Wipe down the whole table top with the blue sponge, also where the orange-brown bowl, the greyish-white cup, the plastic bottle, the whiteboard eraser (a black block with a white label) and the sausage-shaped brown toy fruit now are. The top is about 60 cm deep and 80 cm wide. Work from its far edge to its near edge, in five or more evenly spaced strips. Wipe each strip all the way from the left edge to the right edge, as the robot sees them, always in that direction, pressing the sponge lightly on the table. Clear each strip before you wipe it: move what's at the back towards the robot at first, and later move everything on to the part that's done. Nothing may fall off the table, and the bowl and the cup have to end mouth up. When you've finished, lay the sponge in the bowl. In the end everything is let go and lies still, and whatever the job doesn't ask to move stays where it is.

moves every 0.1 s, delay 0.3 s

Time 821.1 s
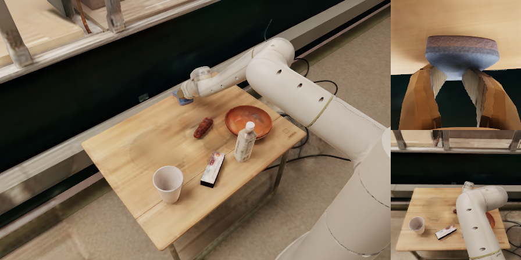C546 R486734535463572558584500554069e558622437

R550503539500506500490
R552502540500507499490
R551502539500507499490
R551502539500507500490
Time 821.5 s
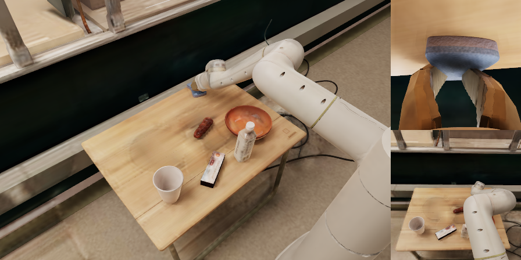C546 R504734551467572561588500547069e566627441

R548503536500507500490
R544504532500507500490
R532500522500504500490
R524497515500503499490
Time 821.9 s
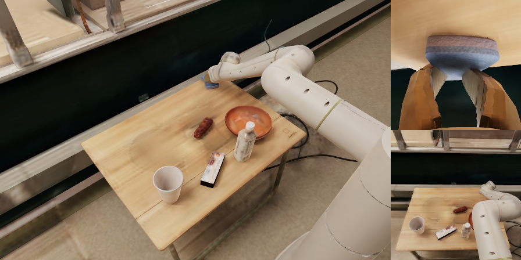C546 R521734566473572564592500540069e575636446

R513482508
R505470504
R501472504
R500484504
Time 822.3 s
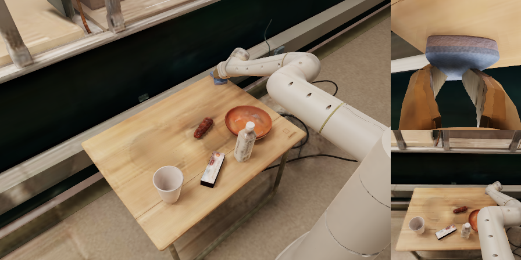C546 R533733573478573564594499534069e582642448

R501495502
R501496502
R501495502
R501495502
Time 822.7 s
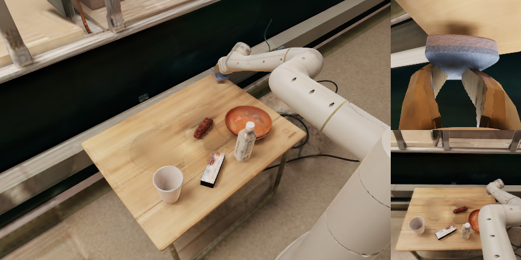C546 R533727574477573565594499534068e583639448

R501496502
R500497501
R500497501
R499498501
hold
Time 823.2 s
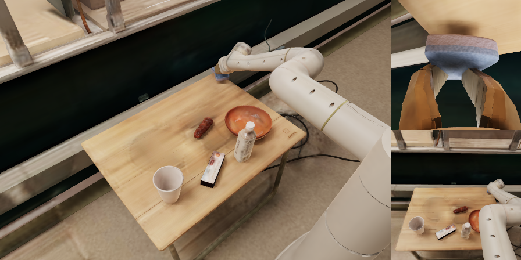C546 R534727574477573565594499534067e583639448

hold
hold
hold
R492501489499499500490
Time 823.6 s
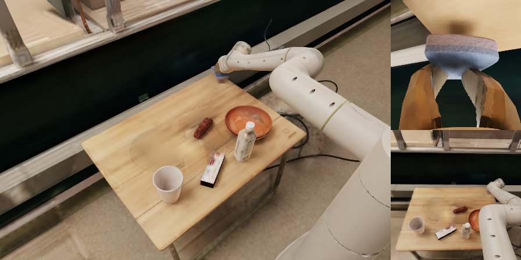C546 R533726575477572565594499534067e583637448

R483501480500498500490
R466496468500496501490
R456495459500495500490
R451494453500495500490
R448494450500495500490
R448494449501494500490
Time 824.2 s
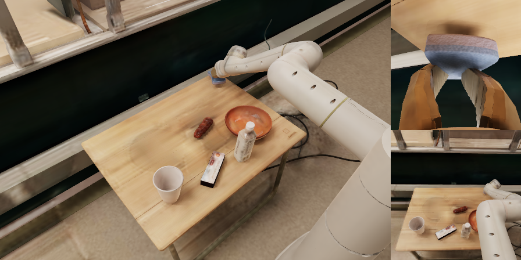C546 R524728563475573564593500537067e576627444

R448495449501494500490
R448497447500494500490
R448496447500494500490
R448497448500495500490
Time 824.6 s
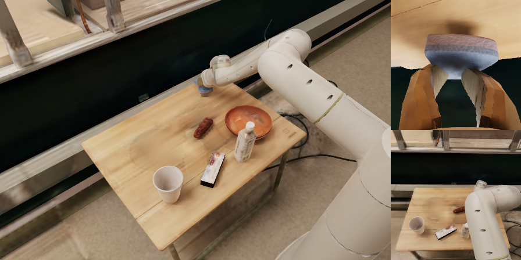C546 R508727545472572563591499542067e565616438

R448497448500495501490
R449498447499494501490
R450498447499494500490
R450498447500495500490
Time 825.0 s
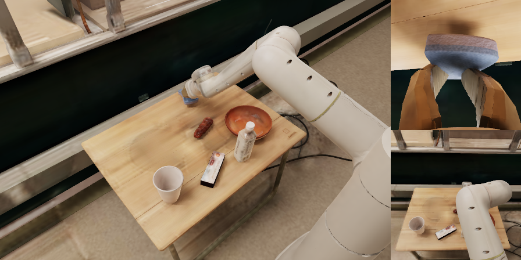C546 R489727525468572561588499547067e557609432

R449498446500495501490
R449498446500494501490
R450499447500494500490
R451499446500494500490
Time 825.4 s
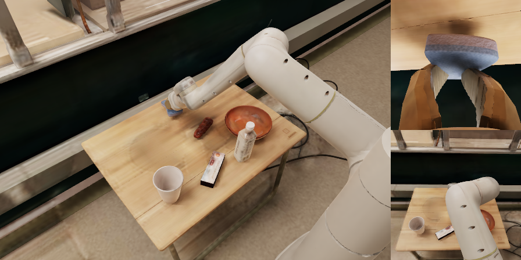C546 R467727502463573558584499554067e548607425

R450499445500495500490
R450499446500495500490
R449499445499495501490e474505479
R451500446499495501490
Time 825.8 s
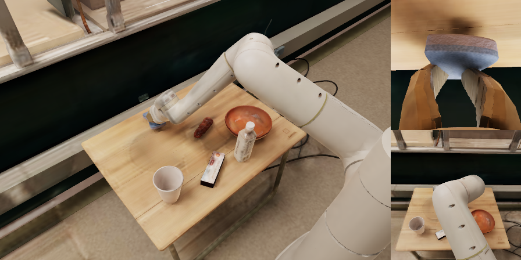C546 R451727484460573556581499559067e539606418

R452502446500494500490
R452502445500494500490
R452502444500495500490
R453502446500495500490
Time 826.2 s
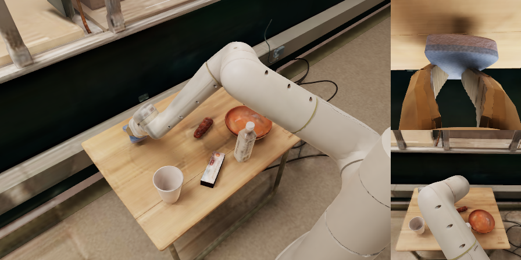C546 R432726463456572553577500564067e528608410

R453503447500495500490
R461507457500496500490
R468512463500496500490
R483517480
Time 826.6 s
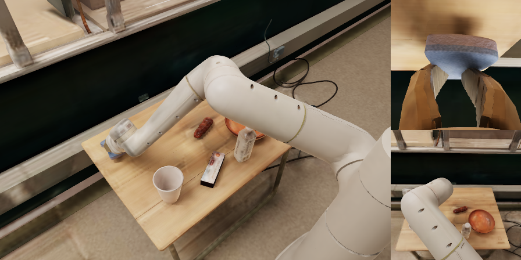C546 R413726442453573550573500569067e517613399

R493519491
R499512498
R499504498
R498500499
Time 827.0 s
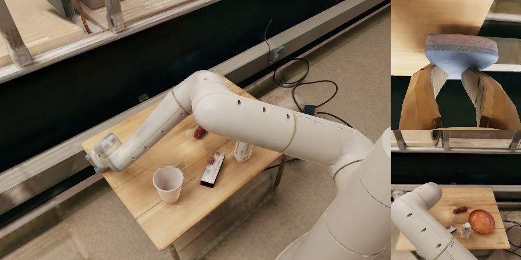C546 R403732431451573548570500571067e510619392

R499500499
hold
hold
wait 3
R500504500
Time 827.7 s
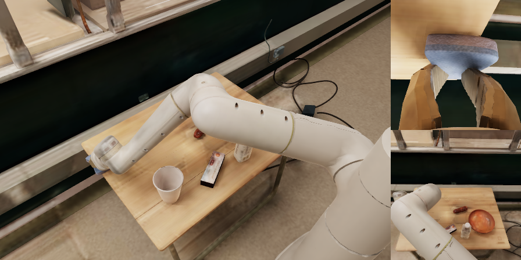C546 R402733430451573548570500572067e509621391

R500507501
R509505509500501500490
R519503516500502499490
R534503528500504499490
R543502535500505499490
R548503540499506499490
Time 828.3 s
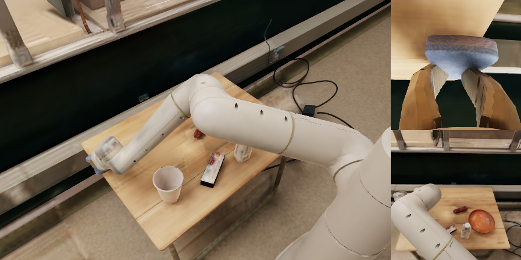C546 R404733432451572549570500571067e511620393

R549503541499506499490
R550503542500506499490
R550503541500506499490
R550503540500506499490
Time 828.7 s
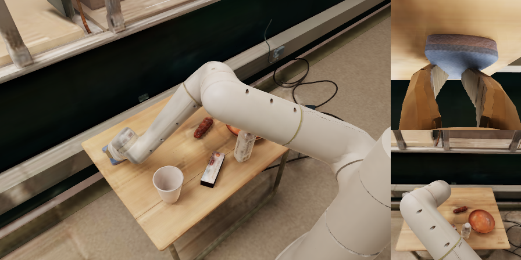C546 R420733446454572552575500567067e518614402

R550503541499506499490
R550503541499506499490
R550503541500507499490
R550503540500506499490
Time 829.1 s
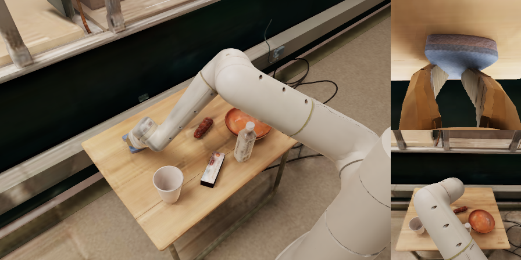C546 R438733462458572555579500561067e528610411

R550503539500506499490
R551503540499507499490
R550504540499506499490
R552503542500506499490
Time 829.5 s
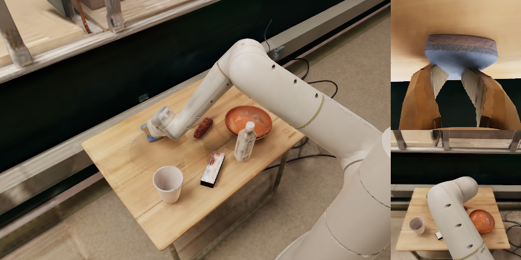C546 R456733477462572558584500555067e538608418

R553503541500506499490
R552503540500507500490
R552503540500507500490
R552504540500506499490
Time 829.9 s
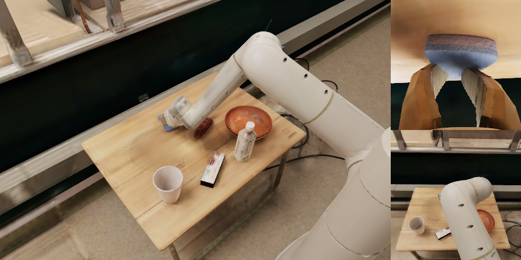C546 R471733490466572560587500550067e547606424

R552505540500506499490
R552505540500506499490
R552505540500506499490
R552505539499506499490
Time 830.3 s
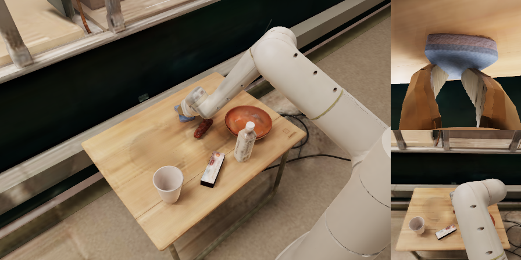C546 R492733508471572563591501542067e558606431

R552505539499507499490
R553505539500507499490
R552505538500506499490
R553505538500506499490
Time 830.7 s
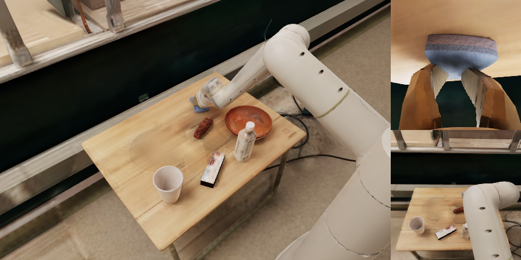C546 R510733523475572565594501535067e567607435

R552505538500506499490
R552505538499506499490
R552505538499506499490
R549505534500506499490
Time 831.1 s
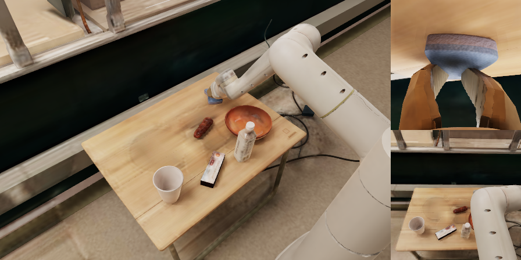C546 R525733537479572566596500529067e573610438

R544505530500506499490
R533502522500504499490
R524499515
R513485507
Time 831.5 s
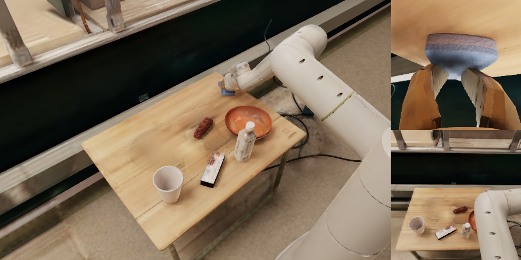C546 R543733551484572567598501522067e577614441

R507472504
R500477503
R497490502
hold
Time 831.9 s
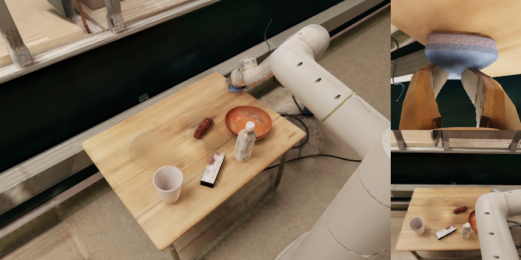C546 R551731556487573567598499519066e578615442

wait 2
R490497491
R480495482500498500490
R463490471500496500490
R457488464500495500490
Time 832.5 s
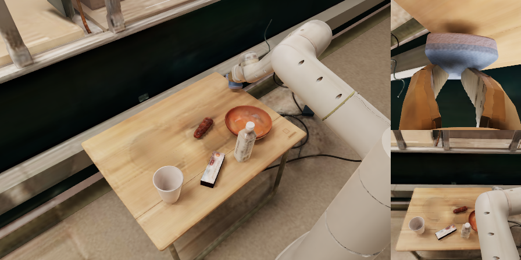C546 R551727556487573568598499519066e577611440

R449486460500494501490
R450486459500494501490
R448485458500494501490
R448485458500494501490
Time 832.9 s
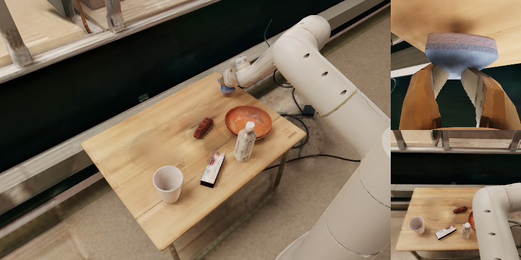C546 R538724544484573567597498524066e575604436

R448486458500494501490
R449487458500494501490
R449487457500494501490
R450487456500494501490
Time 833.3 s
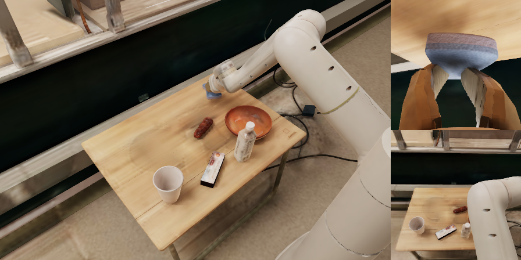C546 R518719527479573565595499532066e570596431

R452489453500493500490
R455492451500493500490
R460497447500494501490
R464500444500493501490
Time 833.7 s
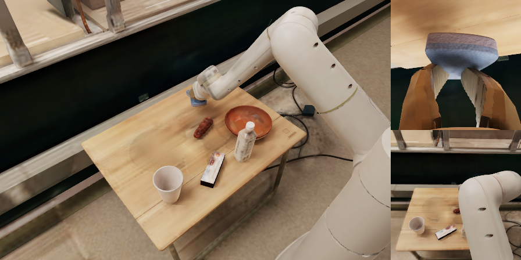C546 R497715507473573563591499541066e563591424

R471505441500493500490
R476508440500494500490
R483514438500494500490
R487516438500494501490
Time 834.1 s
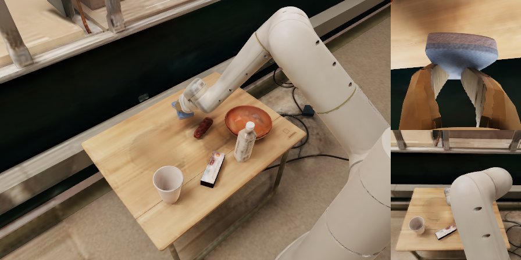C546 R484715485468573561588499548066e558588420

R491520442500494500490
R493522445500494500490
R496527461499496500490
R498528477499497499490
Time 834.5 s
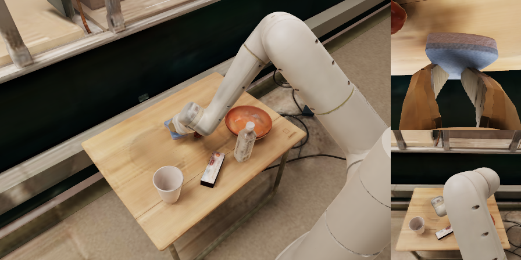C546 R478722460463572558584499555066e552589417

R501524491
R501520496
R500511499500500500531
R500504500500500500531
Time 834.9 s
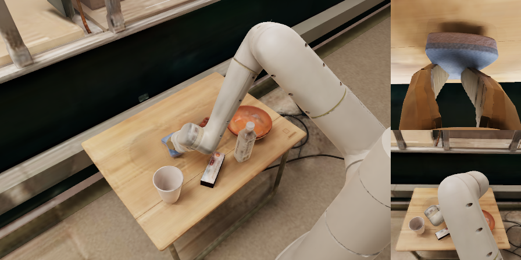C546 R477730450460572556581499558065e547594416

R500502499499500500524
R499500500500500501505
hold
hold
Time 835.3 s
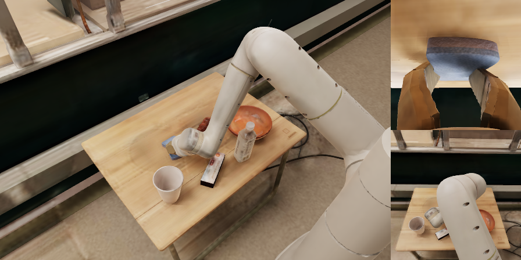C546 R478734449460573556581499559092e546597417

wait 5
R500487500
R500474500
R501469499500501500500
R503473497499503501500
